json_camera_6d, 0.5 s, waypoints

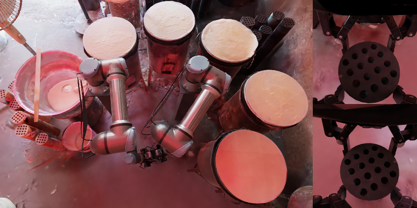R 12 426 1498, -41 45 80, -29 -89 35, 80. L -58 445 1490, 40 23 89, 28 89 -36, 84. Camera 1834, 0 -37 -93
{"right": {"position": [0.012, 0.426, 1.498], "rotation": [-0.866, 0.083, -0.492, -0.286, -0.891, 0.352], "gripper": 0.080}, "left": {"position": [-0.058, 0.445, 1.490], "rotation": [0.871, -0.394, -0.293, 0.283, 0.891, -0.356], "gripper": 0.084}}

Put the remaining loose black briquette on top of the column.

{"right": {"position": [0.012, 0.426, 1.506], "rotation": [-0.854, 0.096, -0.511, -0.302, -0.892, 0.337], "gripper": 0.060}, "left": {"position": [-0.055, 0.444, 1.496], "rotation": [0.870, -0.404, -0.283, 0.301, 0.890, -0.343], "gripper": 0.060}}
